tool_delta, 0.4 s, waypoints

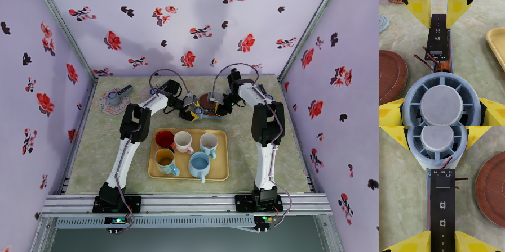R 150 890 619, -47 88 8, 15 -1 99, 19. L 47 917 630, 90 43 -12, -14 1 -99, 59. Camera 960, 1 86 51, 100 -1 0

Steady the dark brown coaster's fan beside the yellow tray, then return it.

R497496501502499501481 L498501500499500498460
